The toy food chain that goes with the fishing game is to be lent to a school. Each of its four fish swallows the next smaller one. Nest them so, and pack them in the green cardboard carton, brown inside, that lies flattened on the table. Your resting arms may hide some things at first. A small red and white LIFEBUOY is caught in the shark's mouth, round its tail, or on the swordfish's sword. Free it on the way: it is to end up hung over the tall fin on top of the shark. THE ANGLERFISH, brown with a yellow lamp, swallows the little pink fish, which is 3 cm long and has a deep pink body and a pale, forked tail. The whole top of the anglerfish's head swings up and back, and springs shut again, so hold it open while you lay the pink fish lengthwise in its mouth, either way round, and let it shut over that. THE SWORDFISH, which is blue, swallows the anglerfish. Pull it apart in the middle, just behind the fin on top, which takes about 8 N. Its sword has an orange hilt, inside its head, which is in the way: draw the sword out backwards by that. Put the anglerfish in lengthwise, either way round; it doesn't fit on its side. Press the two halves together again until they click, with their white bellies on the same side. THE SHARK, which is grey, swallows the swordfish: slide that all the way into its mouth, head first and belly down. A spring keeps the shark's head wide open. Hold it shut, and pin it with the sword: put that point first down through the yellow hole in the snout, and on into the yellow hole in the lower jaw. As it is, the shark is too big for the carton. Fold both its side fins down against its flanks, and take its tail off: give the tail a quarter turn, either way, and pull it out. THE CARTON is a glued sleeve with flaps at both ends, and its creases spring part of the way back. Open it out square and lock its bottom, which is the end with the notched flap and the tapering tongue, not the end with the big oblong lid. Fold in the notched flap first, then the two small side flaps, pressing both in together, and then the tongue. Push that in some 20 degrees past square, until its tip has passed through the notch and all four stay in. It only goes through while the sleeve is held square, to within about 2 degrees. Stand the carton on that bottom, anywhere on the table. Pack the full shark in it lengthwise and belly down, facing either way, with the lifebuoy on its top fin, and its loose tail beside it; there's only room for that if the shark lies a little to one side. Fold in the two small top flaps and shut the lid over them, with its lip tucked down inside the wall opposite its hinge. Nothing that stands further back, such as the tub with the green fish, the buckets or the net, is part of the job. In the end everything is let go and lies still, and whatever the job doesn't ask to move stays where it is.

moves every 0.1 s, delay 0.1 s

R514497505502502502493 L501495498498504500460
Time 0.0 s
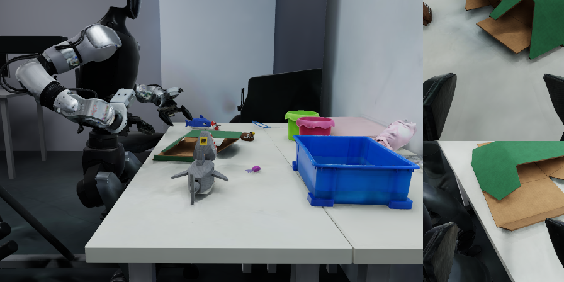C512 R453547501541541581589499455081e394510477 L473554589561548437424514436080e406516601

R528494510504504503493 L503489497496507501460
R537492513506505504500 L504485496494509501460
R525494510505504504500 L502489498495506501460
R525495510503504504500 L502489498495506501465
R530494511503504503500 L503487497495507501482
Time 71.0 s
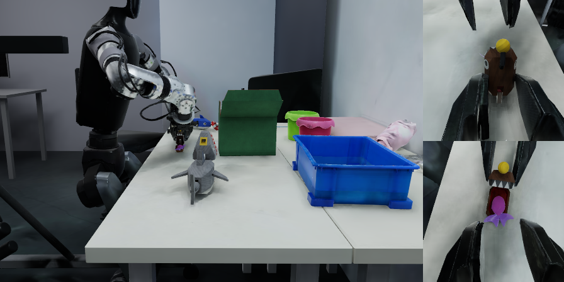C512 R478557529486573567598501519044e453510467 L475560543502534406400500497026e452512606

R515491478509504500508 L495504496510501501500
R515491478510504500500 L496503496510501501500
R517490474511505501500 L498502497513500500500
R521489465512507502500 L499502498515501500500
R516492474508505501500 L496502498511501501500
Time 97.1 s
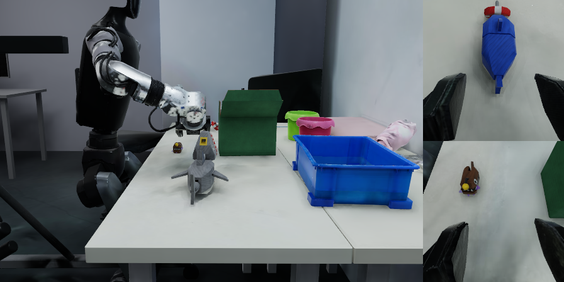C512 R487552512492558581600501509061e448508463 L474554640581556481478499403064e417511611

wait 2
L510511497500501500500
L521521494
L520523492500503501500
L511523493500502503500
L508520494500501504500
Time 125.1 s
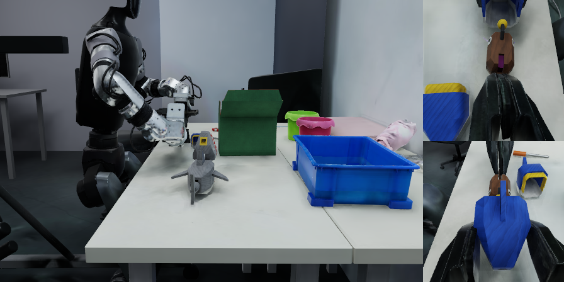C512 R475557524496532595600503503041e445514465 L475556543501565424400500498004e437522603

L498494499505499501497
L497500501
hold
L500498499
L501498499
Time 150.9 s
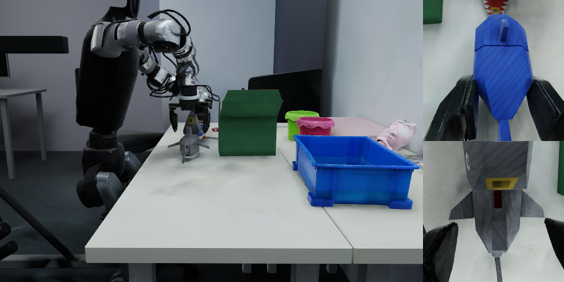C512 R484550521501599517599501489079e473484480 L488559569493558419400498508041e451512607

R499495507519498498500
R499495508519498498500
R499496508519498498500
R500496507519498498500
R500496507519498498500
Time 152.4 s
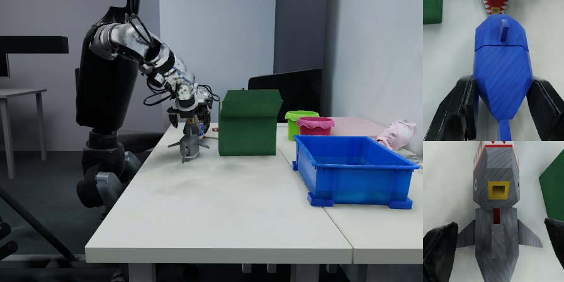C512 R485548525506577564600500491079e459489464 L488559569493558419400498508041e451512607

hold
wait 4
Re494513497
Re488527495
R505497500e486536497
R512491501500500495500e487536501
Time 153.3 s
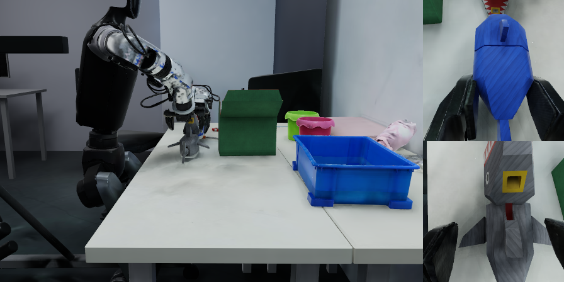C512 R482550525502577564599505491079e456494463 L488559569493558419400498508041e451512607

R509494498499501496500e486538504
R507496495498502498500e487532505
R507498494498503498500
R503500494499504501500
R498503496501503503500
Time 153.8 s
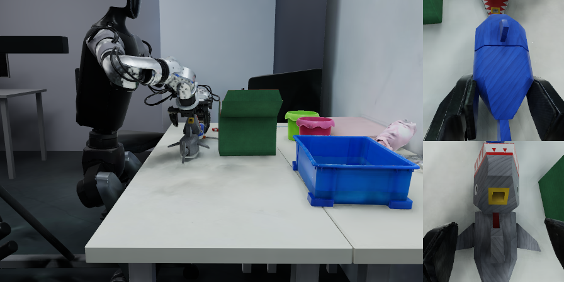C512 R485547526505577564600499492079e453505464 L488559569493558419400498508041e451512607

R497503499501502503500
R498501499
hold
hold
hold
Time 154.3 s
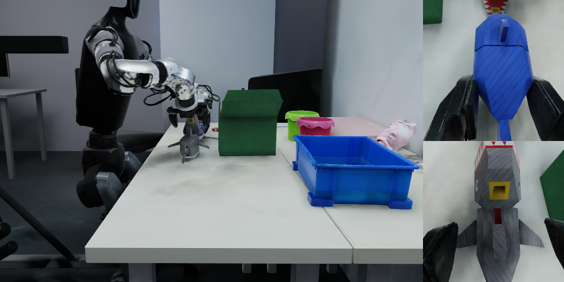C512 R485548525505577564599502490079e451507464 L488559569493558419400498508041e451512607

hold
hold
R499515498
R498530495500500499500
R498532495
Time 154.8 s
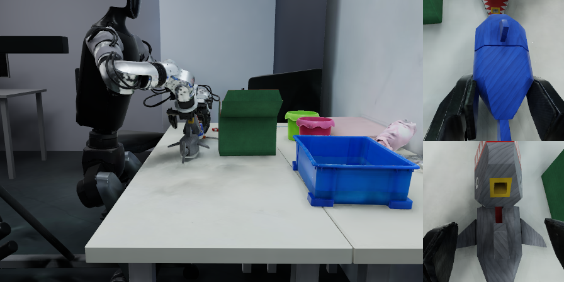C512 R484551524505577564599502490079e450508464 L488559569493558419400498508041e451512607

R500525497
R501519500
R501520500
R500520499
R499515498499500500469 L499501486
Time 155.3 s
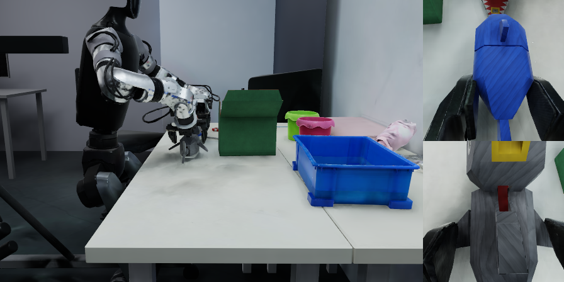C512 R484560524506576564600501490079e448512465 L488559569493558419400498508041e451512607

R498509498499500500469 L497502472499501500490
R499504499500500500481 L495504466
R499502500500500501489 L495505476
R498502500500500501489 L496504480
R498503499500501501489 L497503481
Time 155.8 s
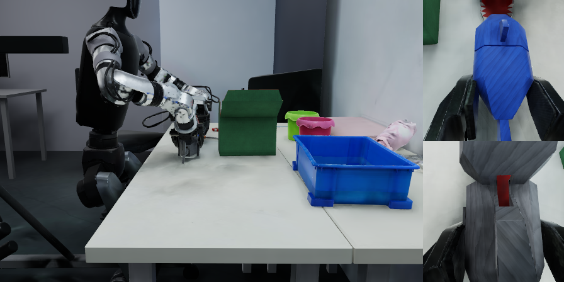C512 R484563524506576564600501491061e448514466 L487560559492557418400498508041e451513606

R499502500 L496502480
R499502500 L497502483
R499502499 L498501486
R499502499 L498501488
R499502499 L498501490
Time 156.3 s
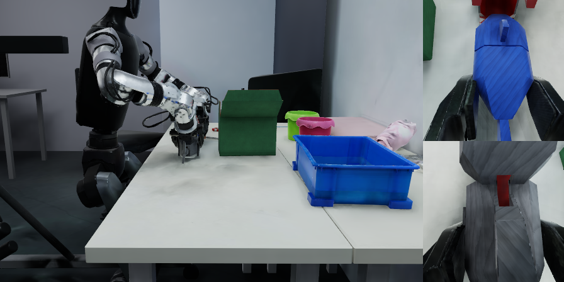C512 R484563524506576564600500491061e448514466 L486561553492557418400498508041e451514605

R499502500 L498501491
R499502499 L499501491
R499502499 L499501491
R499502499 L499501492
R499502499 L499500495
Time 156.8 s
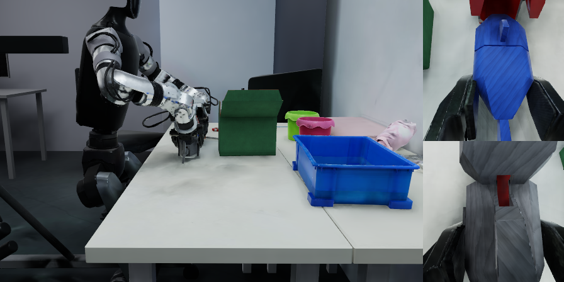C512 R484563524506576564600500491061e448514466 L486561550492557418400498508041e452514605

R499502499 L499500496
R499502499 L499500497
R499502499 L499500498
R499502499 L499500498
R499502499 L499500498
R499502499
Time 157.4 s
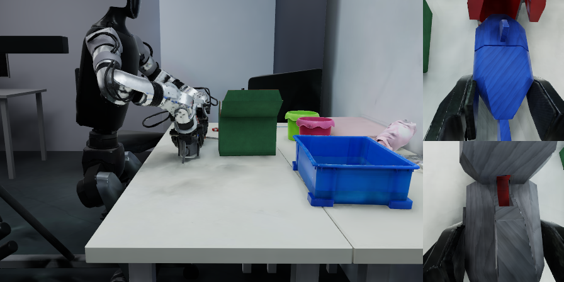C512 R484563524506576564600500491061e448514466 L486561549492557418400498508041e452514604

R499502499
R499502499
R499502499
R499502499 L499502492499500499490
R499502499 L499503485498499499490
R499502499 L498503481
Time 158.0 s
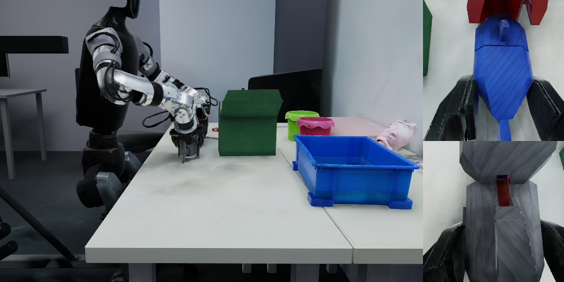C512 R484563524506576564600500491061e448514466 L486561548492557418400499508041e452515604

R499502499 L498503482
R499502499 L498502482
R499502499 L498501482
R499502499 L498500488500500500514
R499502499 L499501495500500500512
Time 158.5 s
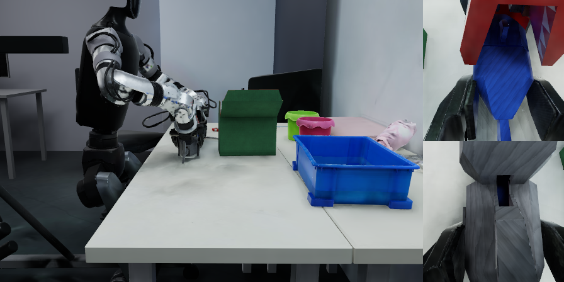C512 R484563524506576564600500490061e448514466 L485562539493556417400499508042e453517601

R499502499 L500501499500500500508
R499502499
R499502499
R499502499
R499502499 L501499511496500501500
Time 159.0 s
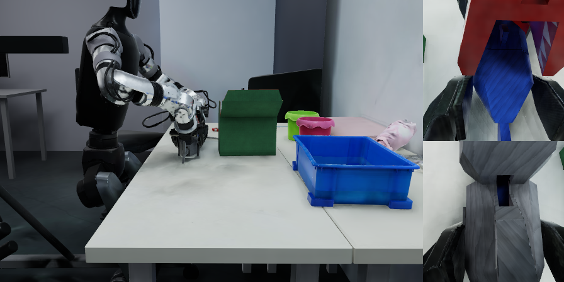C512 R484563524506576564600500490061e448514466 L485562538493556417400500508051e453518601

R499502499 L502497521490500501500
R499502499 L504495528485499502500
R499502499 L506494530484498501500
R499502499 L504495519489499500460
R499502499 L503497511495499500460
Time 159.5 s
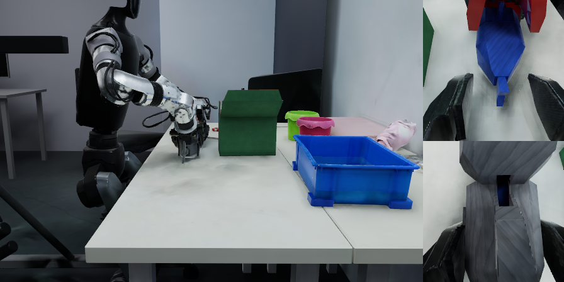C512 R484563524506576564600500490061e448514466 L486561546492542410400499508045e451519600

R499502499 L501498504498499500463
R499502499 L500499501499499500481
R499502499 L501498500
R499502499 L500498500
R499502499 L500499500
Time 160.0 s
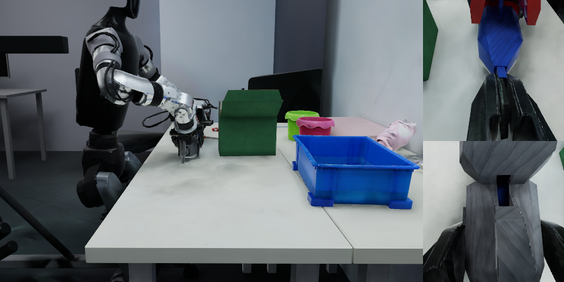C512 R484563524506576564600500490061e448514466 L486561548493540409400499508006e451520600

R499502499 L499499490498500501496
R499502499 L499500480
R499502499 L499500481
R499502499 L498500482499500499496
R499502499 L498501482
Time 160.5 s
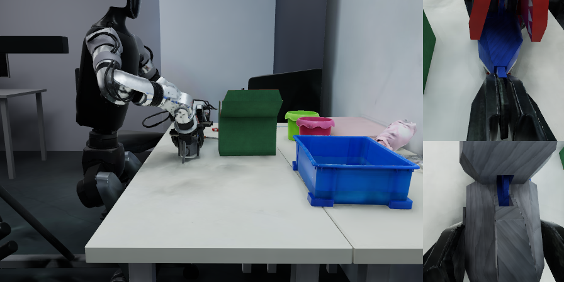C512 R484563524506576565600500490061e448514466 L486561543493538408400498507006e451521598

R499502499 L498501480498500499496
R499502499 L499501486
R499502499 L500500489
R499502499 L500500490
R499502499 L500500489
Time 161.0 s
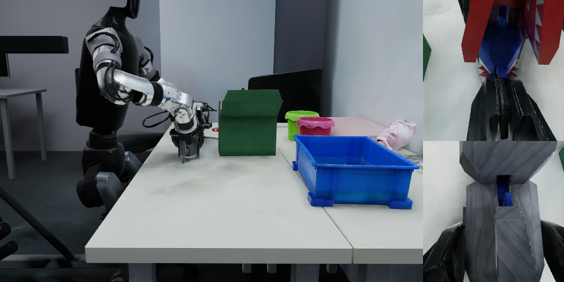C512 R484563524506576564600500490061e448514466 L485561538493536407400498507006e452522597

R499502499 L500499489
R499502499 L500499489
R499502499 L500499489
R499502499 L500499491
R499502499 L500499494
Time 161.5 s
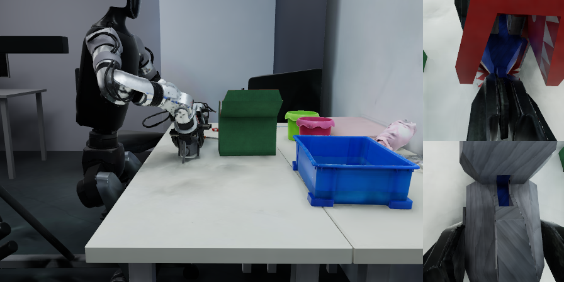C512 R484563524506576565600500490061e448514466 L485561534493536407400498507006e452522596

R499502499 L500499496
R499502499 L500499496
R499502499 L501499497
R499502499 L501499497
R499502499 L501499498
